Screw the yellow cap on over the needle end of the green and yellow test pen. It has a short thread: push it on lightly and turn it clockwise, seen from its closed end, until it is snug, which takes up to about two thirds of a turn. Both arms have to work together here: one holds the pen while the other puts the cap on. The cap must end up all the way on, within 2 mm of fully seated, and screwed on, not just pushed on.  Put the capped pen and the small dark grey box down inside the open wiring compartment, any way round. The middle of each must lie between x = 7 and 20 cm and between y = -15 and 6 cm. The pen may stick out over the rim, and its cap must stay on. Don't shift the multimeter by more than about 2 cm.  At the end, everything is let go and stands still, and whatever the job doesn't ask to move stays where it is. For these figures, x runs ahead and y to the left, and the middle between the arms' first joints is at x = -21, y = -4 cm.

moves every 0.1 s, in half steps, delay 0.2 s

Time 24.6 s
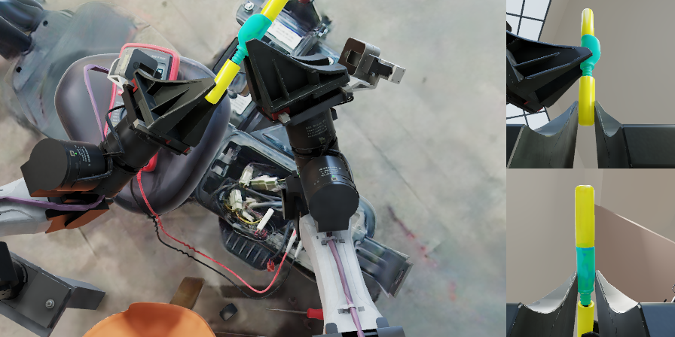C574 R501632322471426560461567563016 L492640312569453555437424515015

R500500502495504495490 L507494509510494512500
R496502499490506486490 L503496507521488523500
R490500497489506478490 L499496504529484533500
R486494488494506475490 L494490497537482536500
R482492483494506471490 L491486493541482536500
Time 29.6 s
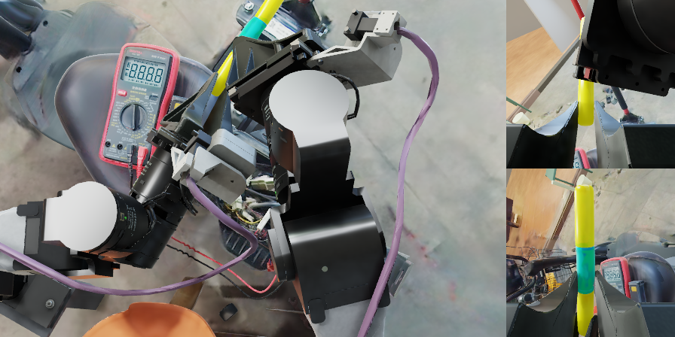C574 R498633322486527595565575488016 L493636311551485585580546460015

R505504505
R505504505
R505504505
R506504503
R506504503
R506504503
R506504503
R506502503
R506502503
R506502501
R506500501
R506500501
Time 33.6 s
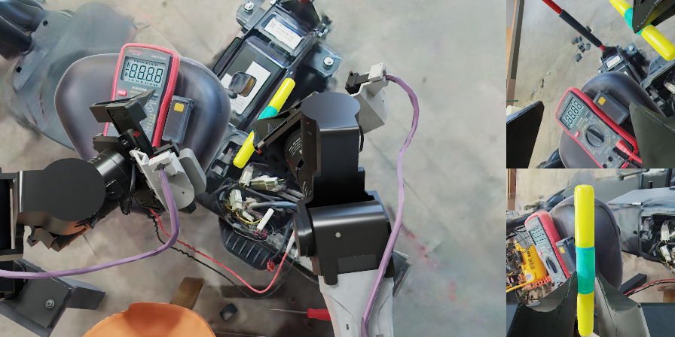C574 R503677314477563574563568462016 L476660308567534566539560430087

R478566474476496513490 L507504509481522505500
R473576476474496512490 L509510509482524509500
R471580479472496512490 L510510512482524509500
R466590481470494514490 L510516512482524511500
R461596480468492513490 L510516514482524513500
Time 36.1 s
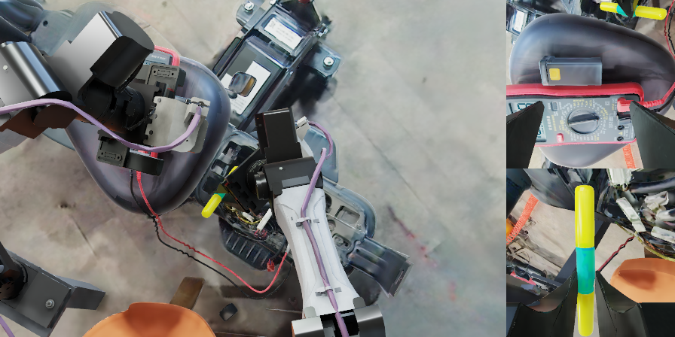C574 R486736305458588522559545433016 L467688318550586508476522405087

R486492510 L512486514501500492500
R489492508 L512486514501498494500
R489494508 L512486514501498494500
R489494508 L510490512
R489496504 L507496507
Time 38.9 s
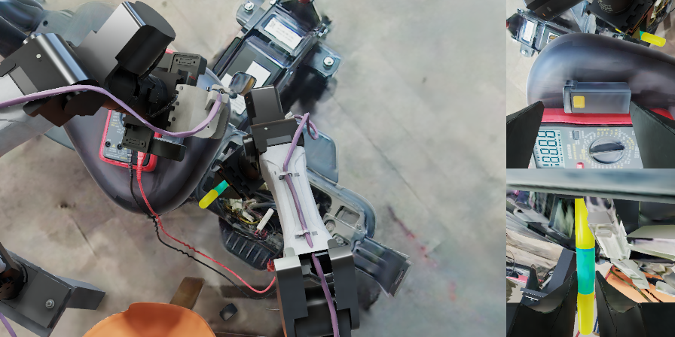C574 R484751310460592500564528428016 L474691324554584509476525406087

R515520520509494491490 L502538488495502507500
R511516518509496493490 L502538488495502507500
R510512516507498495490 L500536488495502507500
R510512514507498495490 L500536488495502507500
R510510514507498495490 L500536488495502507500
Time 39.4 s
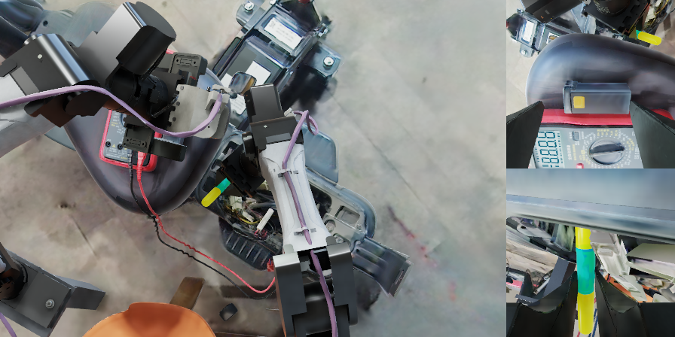C574 R485753311463593501566527430016 L474692324554584509477525406087

R510510514507498495490 L500538488495502507500
R508508511507498497490 L500536488495502507500
R505506509 L500536488495502509500
R505506507 L500536488495502509500
R503504507 L502536488495502509500
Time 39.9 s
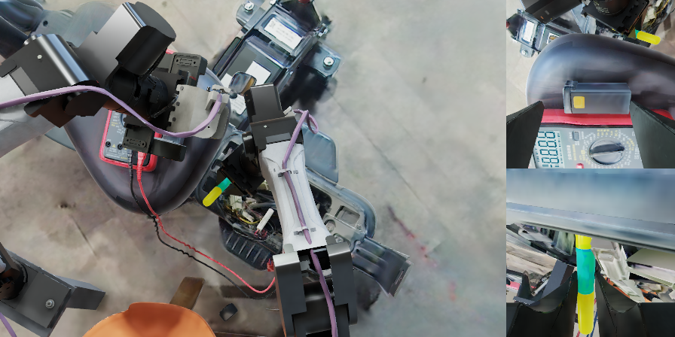C574 R485754312464593502567528431016 L474692324554584509477525406087

R503504507 L500536488495502507500
R501504504 L502536488495502507500
R501504504 L500536488495502509500
R501504504 L500538488495502509500
R501504504 L502536488495502509500
R501504504 L500536488495502509500
R501504504 L502536488495502507500
R501504504 L502536488495502507500
R499504504 L500536488495502509500
R499504504 L500536488495502509500
R501504504 L500536488495502509500
R501504504 L496520489495504509500
R499504504 L491502491495504509500
R499504504 L490502486495504507500
R501504504 L490500484
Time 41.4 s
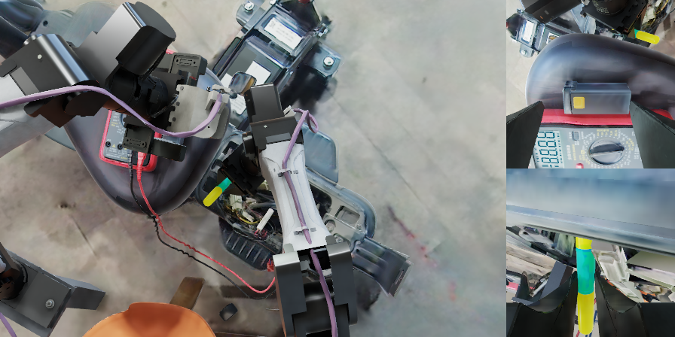C574 R485754312464593502568528432016 L474692324553584508476524406087

R501504504 L491500482
R501504504 L489502480
R501504504 L489502480
R499504504 L489502482
R499504504 L489502482
R501504504 L489502482
R501504504 L489502482
R499504504 L490500484
R499504504 L494500489
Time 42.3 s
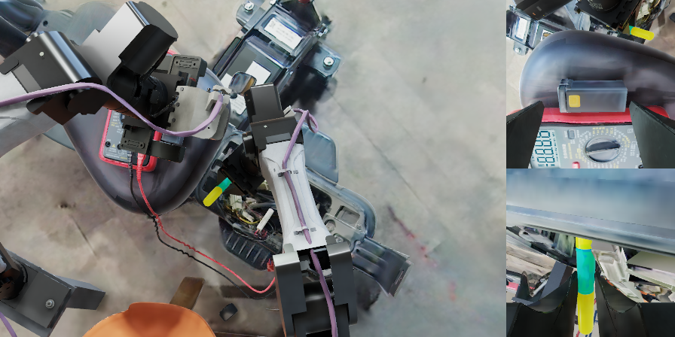C574 R485754312464593502568528432016 L473692323552585507476522406087

R501504504 L497500493
R501502504 L499502496
R501504504
R499504504
R499502504
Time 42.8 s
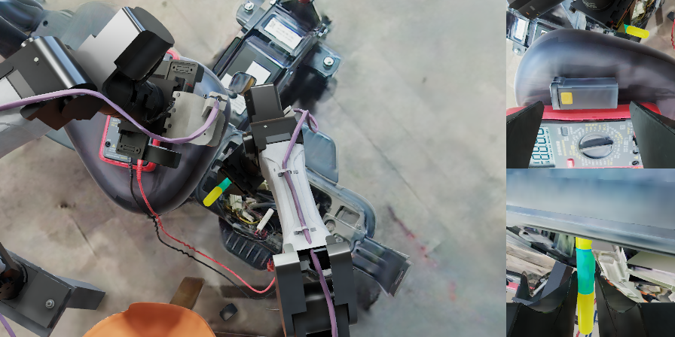C574 R485754312464593502568528432016 L472692321552585506475522406087

R501504504
R501502504 L502508500
R501504504 L506514501
R499504504 L510516503
R499504504 L513512506
R499502504 L511512508
R501504504 L511516508
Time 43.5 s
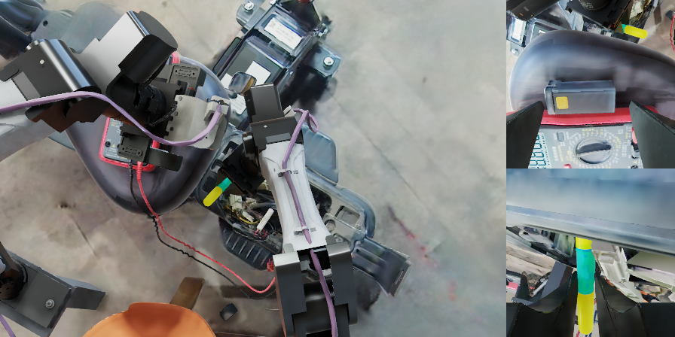C574 R485754312464593502568528432016 L473694321551586505474522406087

R501504504 L513518508
R501504504 L511516508
R499502504 L509512507
R499502504 L507512507
R501504504 L507512507
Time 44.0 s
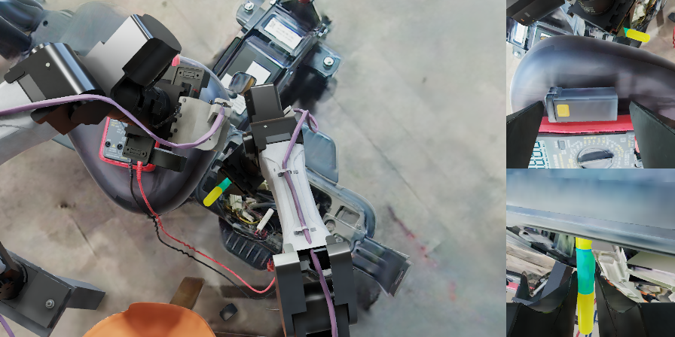C574 R485754312464593502568528432016 L474695321552585506473523406087

R501504504 L507512507
R501504504 L505512509
R499504504 L503512507
R499504504 L503512507
R501502504 L501508504
R501502504 L499504504
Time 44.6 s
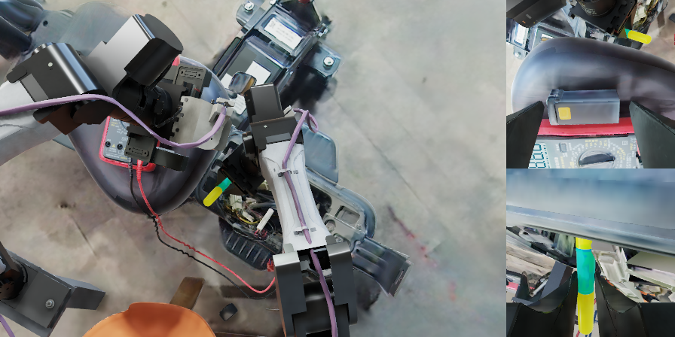C574 R485754312464593502568528432016 L475695321552585506473523406087

R501502504
R499504504
R499504504
R499502504
R501504504500502498517 L500498500502500500460
R501502504500502498517 L500498500502500500460
R501502504500502500514 L500500500500500500460
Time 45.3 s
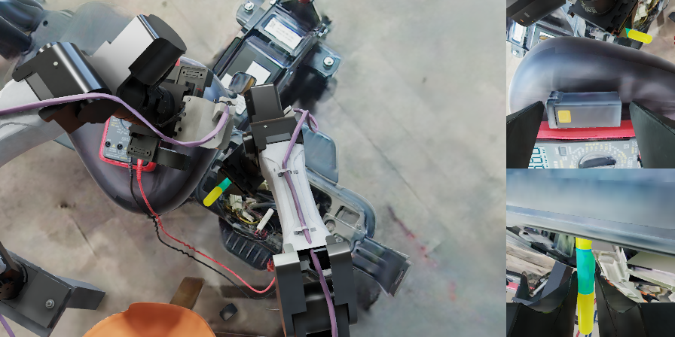C574 R485754312464593502568528432016 L475696322551586506474522406078

R504500488 L500500498500502500460
R504500488 L500500498500502500460
R502500488 L500498498500502500460
R515474484497500495500 L503492496
R527446482501500494500 L503484494
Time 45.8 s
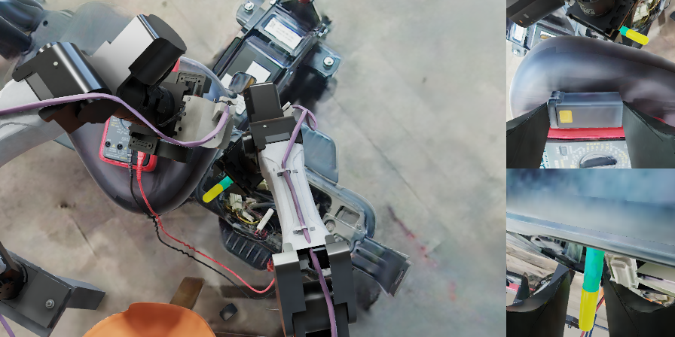C574 R485755314464593505568530433031 L475696322551586506474522406068

R528436488505498495500 L505480495
R541412482507498491500 L509474497
R551400481510496487500 L512466500
R551400483514494488500 L512464500
R547398483516492486500 L512462500503500494490
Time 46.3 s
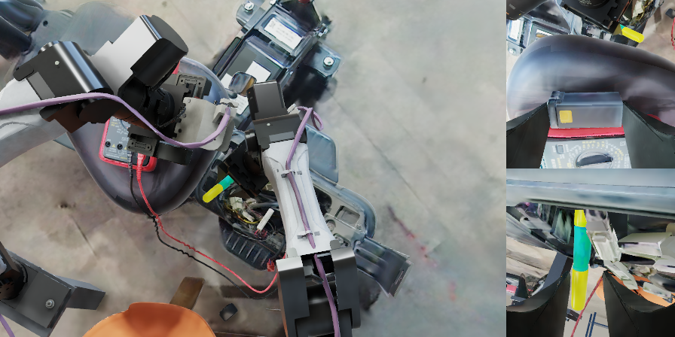C574 R488749311467594502569525432031 L474696321549587505473520406068

R548400475516492486500 L510464500
R551400471515490484500 L510464500
R540422478512492490500 L510470500
R542426478514492488500 L512470498
R544420476514492486500 L515470496
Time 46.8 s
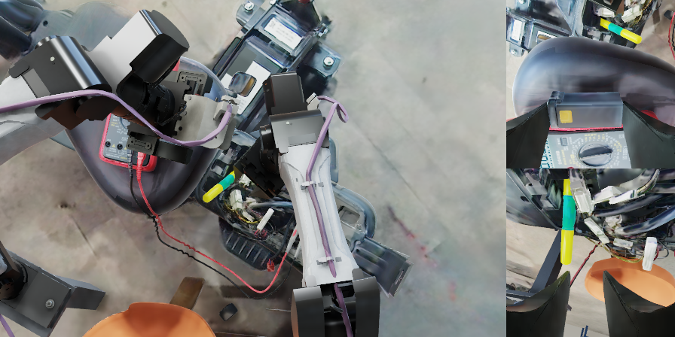C574 R497734308476597507572523435031 L475692320550587505473521406068

R551406467517492484500 L517468496
R542416476516492488500 L514472498
R547420473516492488500 L517474496
R550424465512492486500 L523474493
R556418462515492484500 L529474492
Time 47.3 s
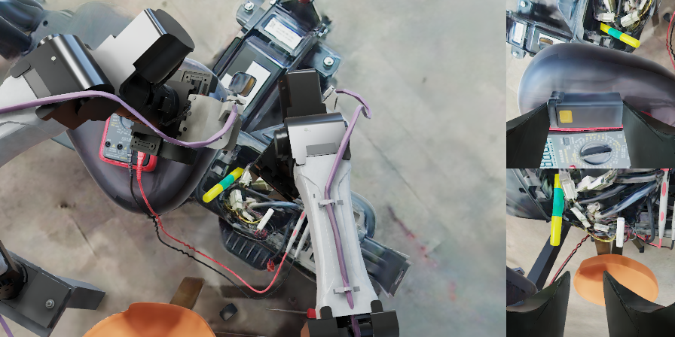C574 R505722304483598512576521438031 L477690319550587504473521406068

R545428468516492488500 L523476495
R547428467516492486500 L526478492
R553434455514492486500 L534480489500498498490
R562432449515492484500 L543480484
R551442457512494486500 L534484491
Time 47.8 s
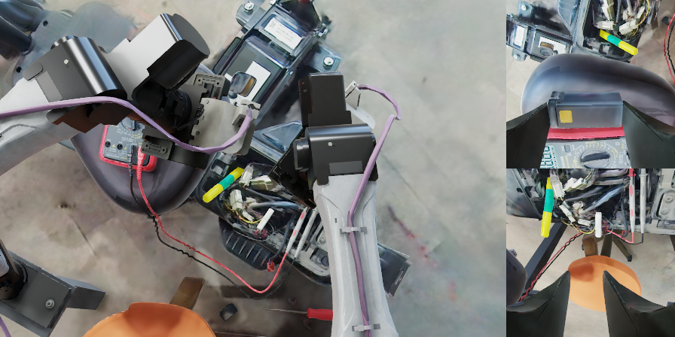C574 R514711300490598519579519442031 L482688317550587504472521406068

R551440457512494486500 L534488487
R552442451512492486500 L539486484500498498490
R561438446513492484500 L550488477
R550446453512492486500 L541490486498498498490
R550446453512492486500 L539496484498498500490
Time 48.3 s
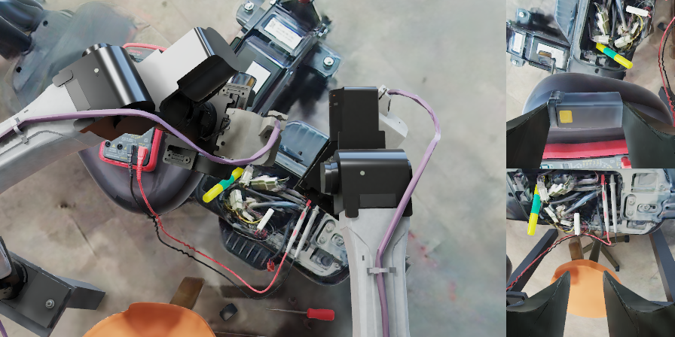C574 R524700295498596527581517444031 L490688313549587503471519406068

R552450449510492485500 L543498480498498500490
R561446442511492483500 L555502472496498499490
R548454451510492485500 L542500478
R548456449508492485513 L539508482496498499490
R555462444506492485513 L541512480496498499490
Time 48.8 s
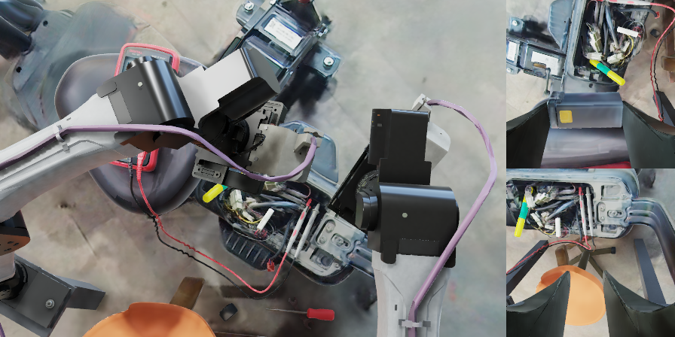C574 R535690288505593535584515447031 L499691308547588499470516406068

R566462439507492483507 L549520473494500499490
R548468449506492487500 L538514477
R546470446504490484522 L537522481494500499490
R551476441500490484522 L543526482494500497490
R565476433501490482512 L550536477492502497490
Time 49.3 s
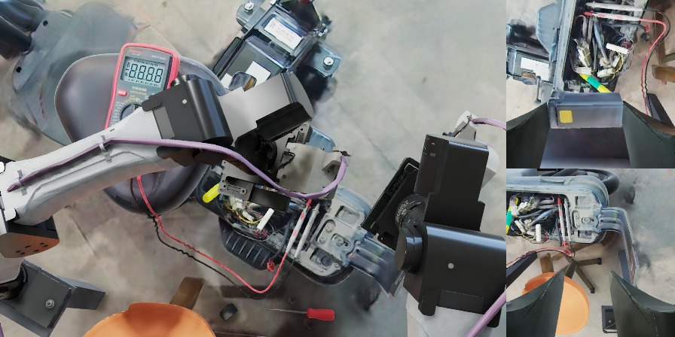C574 R546683282513590541585511449048 L506698304544590496469511406068

R549478445502490486500 L540528478492502499490
R547478444502490486522 L536534477488502498490
R551480443500488486522 L537538479488502496490
R560480436500490484512 L540550476486504498490
R540482447502488488500 L524552473487504504490
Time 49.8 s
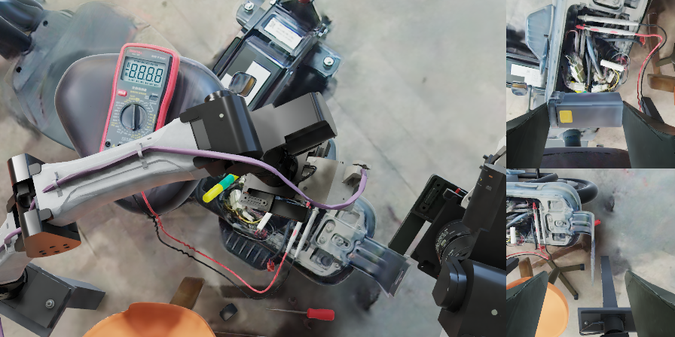C574 R559679273520588542587504450080 L513707301543590492468507405068

R511488465501488494500 L520570473485506508490
R493496481500488498500 L522576475483506508490
R488500488500490500500 L522578475481506507490
R488500488502492502500 L513562478483504508490
R486500488502492502500 L509554479485504508490
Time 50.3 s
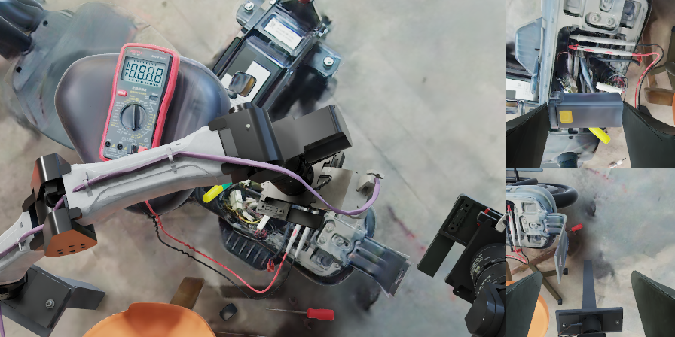C574 R567677267526587542587497451086 L519718298542590486466501406068

R486500488502494502500 L511542481485504504490
R489498490 L513540484488504502490
R493496495 L512536488488504500490
R496498497 L508530489490504500490
L504526488490504502490
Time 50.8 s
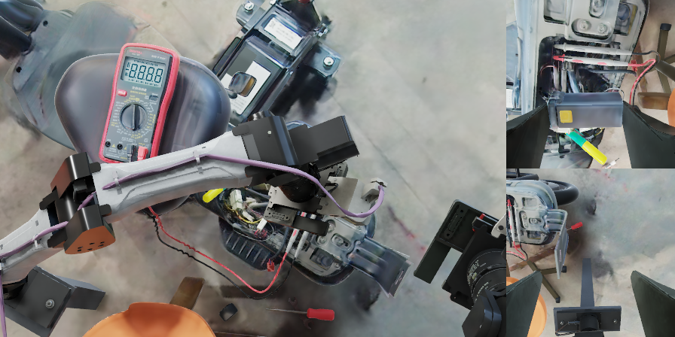C574 R566677266525587543589498454086 L521728296537590478465492407068

L503526490491504503490
L503526492491502503490
L505522493492502501490
L507520493492502501490
L505516493494502501490
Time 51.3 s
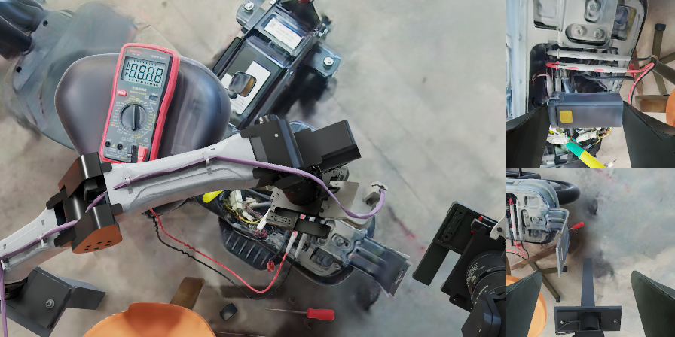C574 R566677266524587544589498454086 L521733295535590475464488407068

L503512494
L505502497
L504498499
L504498499
L505498497
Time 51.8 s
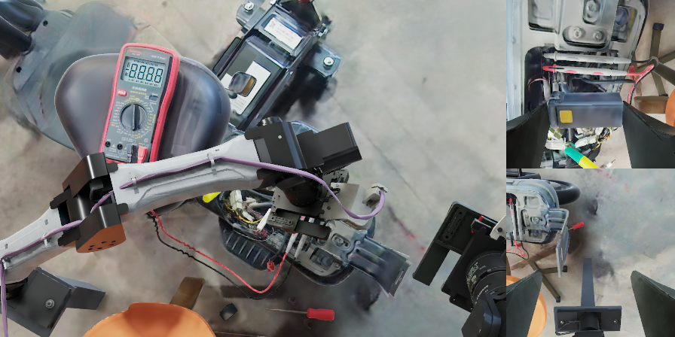C574 R566677266524587544589498454086 L521735295534590473464487408068

L505498497
L504500499
L504498501
L504496501
L504494501
L502494500
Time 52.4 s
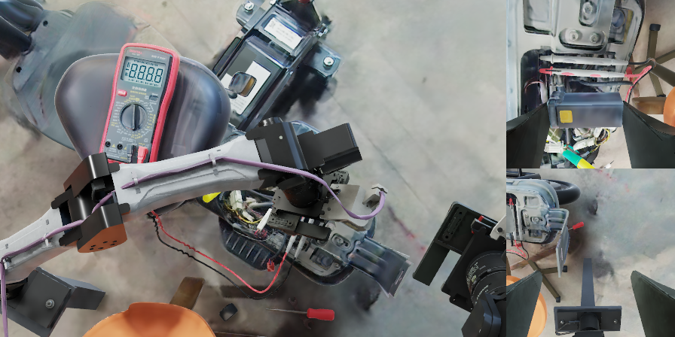C574 R566677266524587544589498454086 L522736294534590472463485408068

L502496502
L502496502
hold
hold
hold
hold
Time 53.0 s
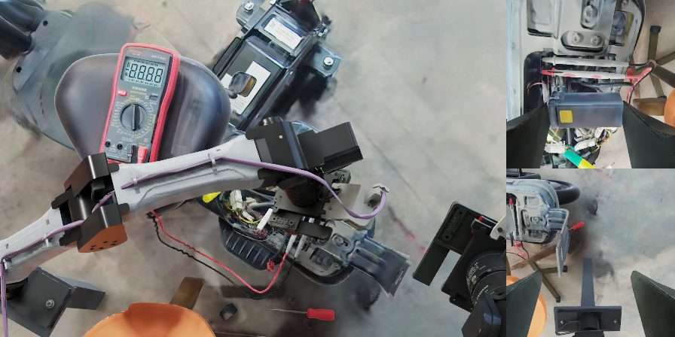C574 R566677266524587544589498454086 L522735294535589472463486408068

L507516495500502500490
L514532490500504500490
L518546489
L518550485500506502490
L513536484
L510528487
L509520493500502500490
L507520495
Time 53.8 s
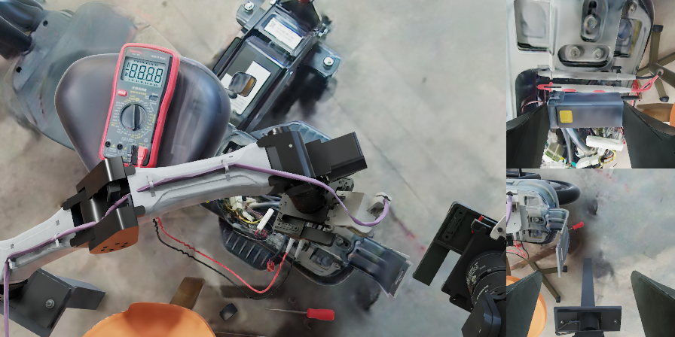C574 R566677266524587544589498454086 L524743293533590471462485409068

L503522494
L503522494500502502490
L501524492499502504490
L501528492
L501526492
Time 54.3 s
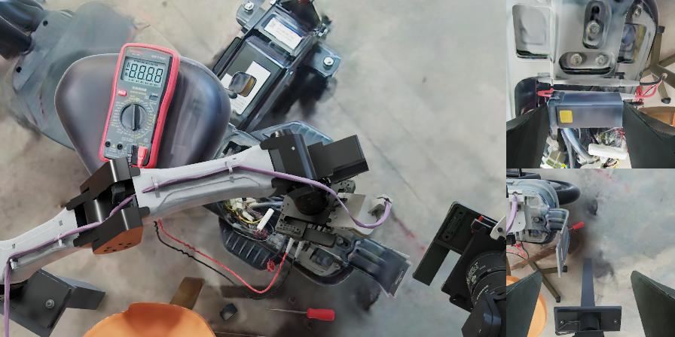C574 R566677266524587544589498454086 L525745293533590471461485409068

L501516494
L501510494
L499510494
L499510494
L499510494
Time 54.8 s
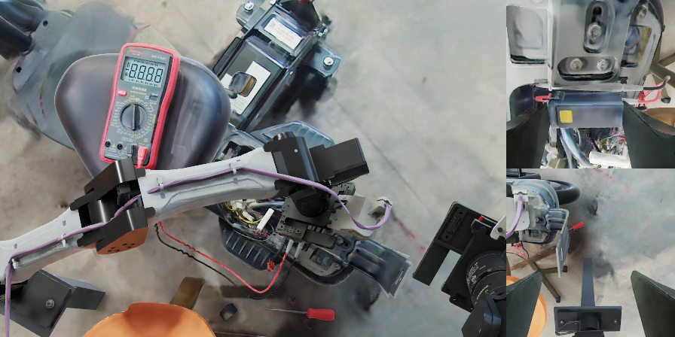C574 R566677266524587544589498454086 L526748293532590471461484409068

L499510494
L497510493
L497510495
L494510499
L494510499
L494508499
L494506501
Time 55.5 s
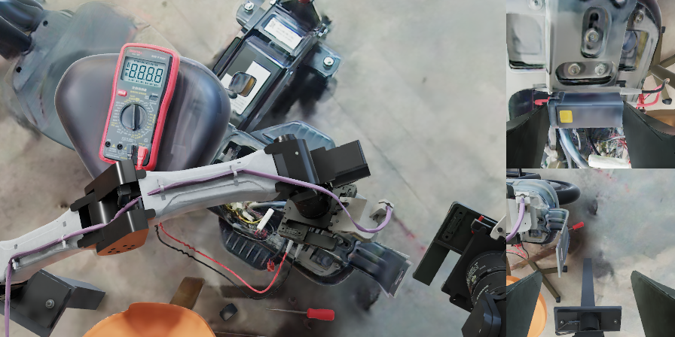C574 R566677266524587544589498454086 L526748292533590470460485409068

L498504502
hold
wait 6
L498502500500500502520
L500500500500500502520
L504486503500500498517
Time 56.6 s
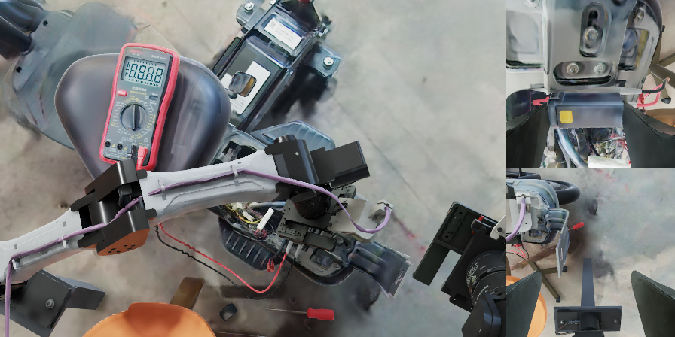C574 R566677266524587544589498454086 L526748292532590470461484409068

L513462506501500490500
L519434505504500484500
L523408506505500479500
L524372516506498471500
L526338526509496465500
L525346522509496467500
L518342539509492465500
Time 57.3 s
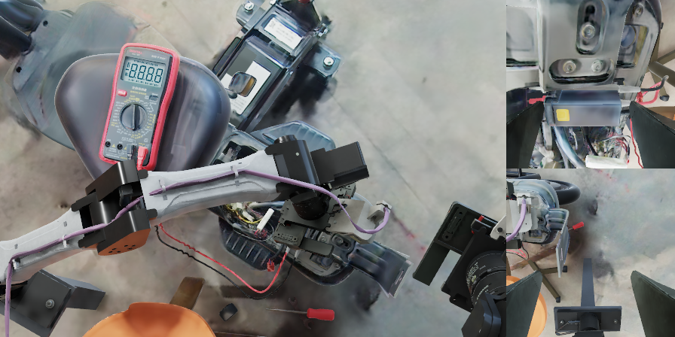C574 R566677266524587544589498454086 L525747291532590470460484410086

L510346554509490465500
L507368546508490471500
L508390529508494475500
L510416512505498481500
L509428505505500482500
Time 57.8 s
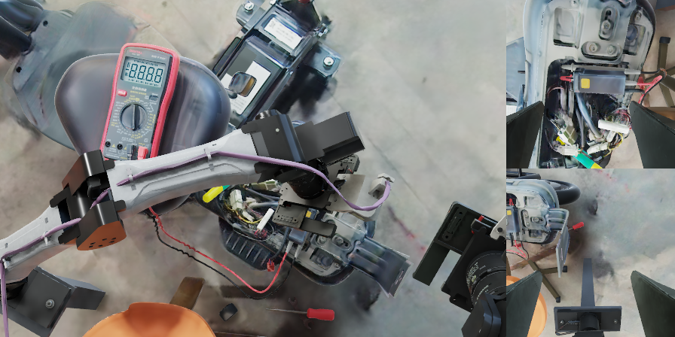C574 R566677266524587544589498454086 L526731298543587475463491407086

L510430503504500484500
L510430501504500484500
L510432501504500484500
L508442501504500486500
L506464501501500490500
L502490500
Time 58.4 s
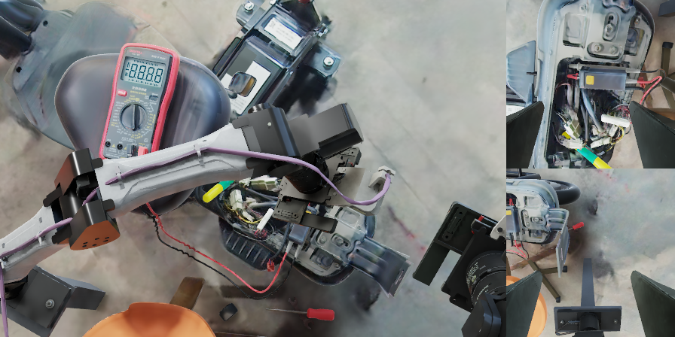C574 R566677266524587544589498454086 L527725299547585476463495407086

L502510500
L500514500
L500514500
L500514500
L500514500
L498514500
L498514502
L498516502
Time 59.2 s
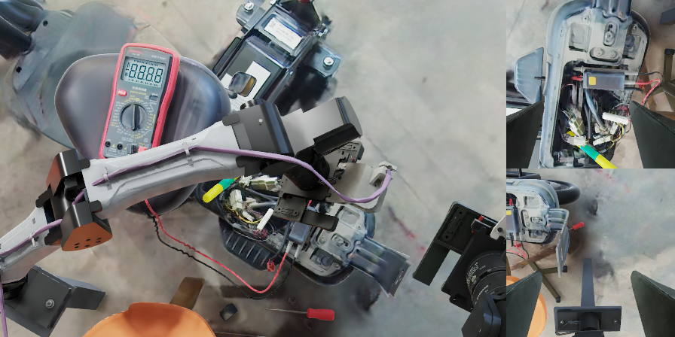C574 R566677266524587544589498454086 L528720299551583477463497407086

L496516499
L496514499
L496514499
L496514499
L496514501
L498512500
L498508502
L500508502
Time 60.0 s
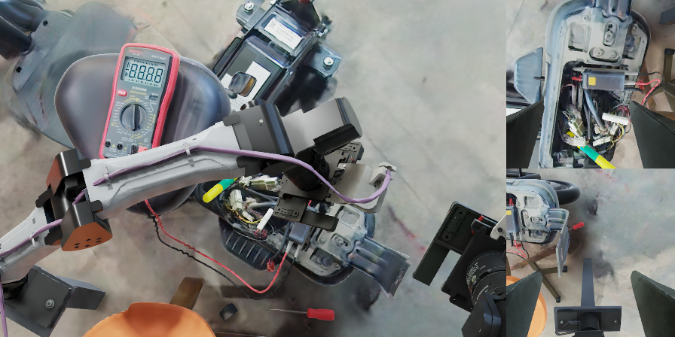C574 R566677266524587544589498454086 L528720299551583477463497407086

L500506502
L500504502
hold
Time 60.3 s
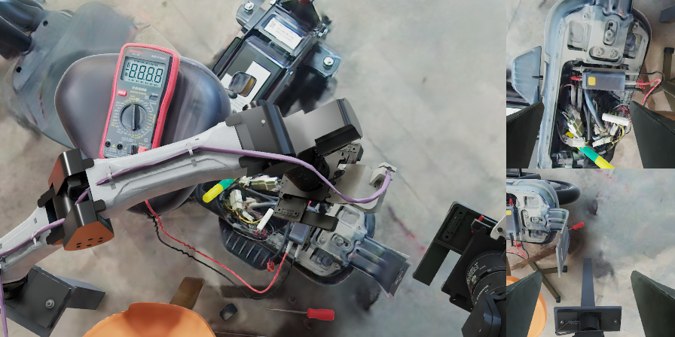C574 R566677266524587544589498454086 L528722299550583477463496407086

done
